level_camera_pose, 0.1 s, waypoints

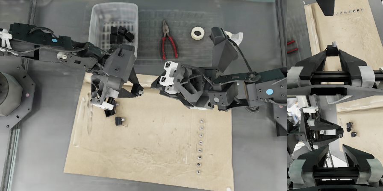R 17 550 153, -74 64 22, 60 77 -20, 27. L -51 618 168, 62 76 -20, -30 -1 -95, 25. Camera 788, -4 97 24, 100 4 0
R504637288426564522560577480027 L487655292562576480470499405025

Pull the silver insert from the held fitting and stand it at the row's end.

R503640290427564523562577482028 L493648294572566479471501404000
